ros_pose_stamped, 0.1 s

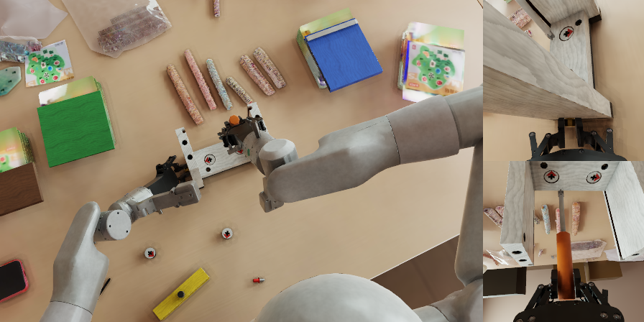R 463 -34 213, 64 10 -76, -12 99 3, 20. L 455 101 34, 41 -67 -61, -87 -8 -49, 14. Camera 130 64 1126, 27 -9 -96, -32 -95 0
right_pose: {position: {x: 0.4629, y: -0.0341, z: 0.2131}, orientation: {x: -0.053, y: 0.936, z: 0.035, w: 0.346}}
right_gripper: {position: 0.0197}
left_pose: {position: {x: 0.4553, y: 0.1007, z: 0.0345}, orientation: {x: 0.595, y: -0.673, z: 0.433, w: 0.075}}
left_gripper: {position: 0.0136}

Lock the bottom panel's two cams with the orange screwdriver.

right_pose: {position: {x: 0.4620, y: -0.0283, z: 0.2090}, orientation: {x: -0.135, y: 0.902, z: 0.104, w: 0.397}}
right_gripper: {position: 0.0000}
left_pose: {position: {x: 0.4553, y: 0.1007, z: 0.0345}, orientation: {x: 0.596, y: -0.673, z: 0.432, w: 0.075}}
left_gripper: {position: 0.0089}
